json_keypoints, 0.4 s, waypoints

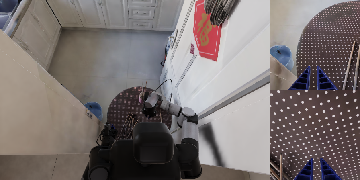R 318 -72 46, -17 5 -98, -32 -95 1, 14. L 244 235 131, 82 0 -57, 0 -100 0, 13. Camera 37 37 1314, 39 0 -92, -2 -100 -1
{"right": {"points": [338.0, -77.8, 164.4, 322.9, -55.6, 46.2, 312.1, -87.6, 46.4]}, "left": {"points": [145.6, 234.7, 200.0, 244.1, 218.5, 131.3, 244.0, 251.8, 131.4]}}

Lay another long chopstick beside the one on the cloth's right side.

{"right": {"points": [308.5, 10.9, 162.5, 299.6, 36.0, 44.4, 282.4, 8.7, 44.3]}, "left": {"points": [145.6, 234.6, 200.0, 244.1, 218.4, 131.5, 244.0, 251.3, 131.5]}}
